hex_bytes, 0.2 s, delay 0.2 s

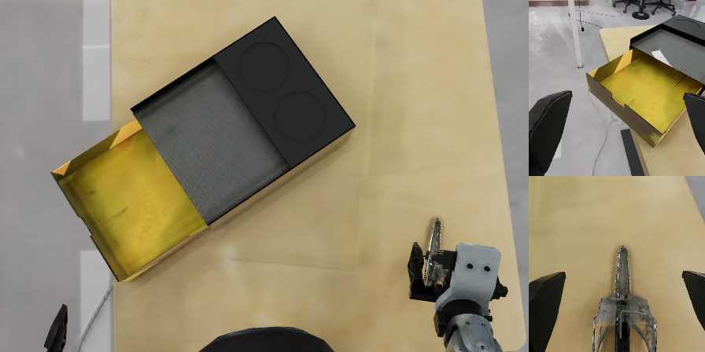R 255 779 36, 11 69 71, 99 2 -17, 82. L -282 677 -30, 22 26 94, 98 -4 -21, 82. Camera 859, 0 98 19, 100 0 0

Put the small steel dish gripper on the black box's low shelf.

7F57FF80A7DD7FA80A000800800800800800800000
